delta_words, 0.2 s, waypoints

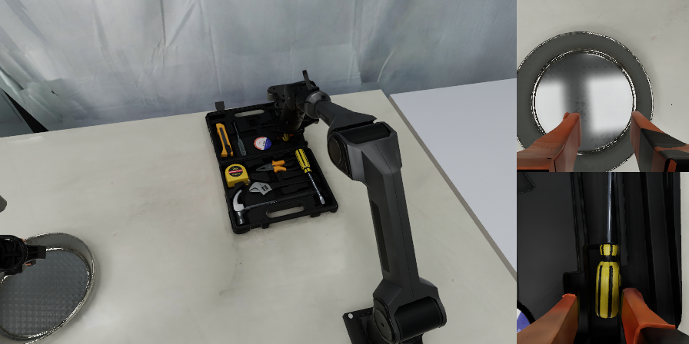R 88 685 684, -8 94 34, 97 0 23, 32. L -406 542 234, -4 93 36, 99 0 12, 40. Camera 717, 1 78 62, 100 -2 0

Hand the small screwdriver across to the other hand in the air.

R right 3 down 5 away 4 tipaway 0 open 1 L right 0 tipaway 0 open 1
